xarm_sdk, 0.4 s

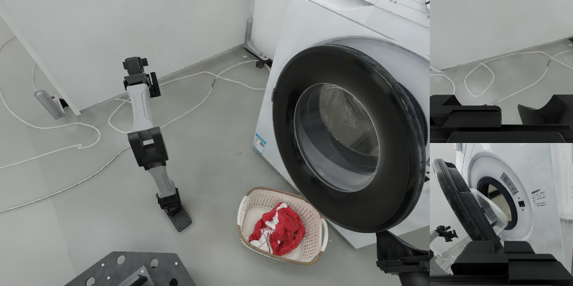R 340 -237 422, 67 75 0, 68 -61 -40, 0. L 149 659 262, 26 68 -69, 94 -34 1, 74. Camera -42 -112 963, 34 46 -82, 81 -59 0
right.set_servo_cartesian([340.2, -236.6, 421.9, -90.0, -66.1, -41.8])
right.set_gripper_position(0)
left.set_servo_cartesian([149.1, 658.7, 262.1, 179.1, -46.4, 70.6])
left.set_gripper_position(850)

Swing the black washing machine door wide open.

right.set_servo_cartesian([316.6, -223.4, 420.0, -90.7, -61.1, -38.4])
left.set_servo_cartesian([140.7, 662.6, 247.5, 179.3, -43.4, 71.6])
